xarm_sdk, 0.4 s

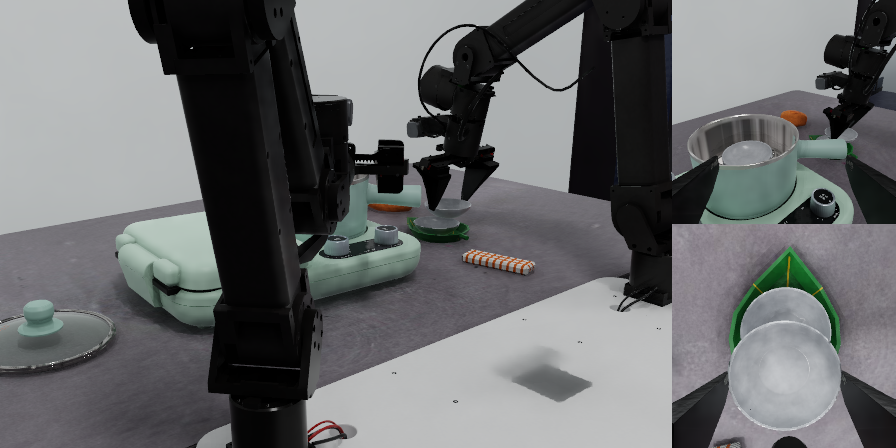R 357 -300 68, 22 0 -98, 2 -100 1, 78. L 246 29 194, 69 -72 -1, -72 -69 0, 87. Camera -440 593 361, 75 -61 -27, -63 -78 0
right.set_servo_cartesian([356.5, -300.3, 68.3, 179.5, -12.7, 1.2])
right.set_gripper_position(751)
left.set_servo_cartesian([245.5, 29.3, 194.3, 158.2, -89.5, -24.5])
left.set_gripper_position(847)

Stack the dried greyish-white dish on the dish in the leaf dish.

right.set_servo_cartesian([376.8, -302.2, 52.2, 179.5, -13.2, 1.5])
right.set_gripper_position(629)
left.set_servo_cartesian([245.4, 29.3, 194.4, 155.6, -89.5, -21.9])
left.set_gripper_position(850)
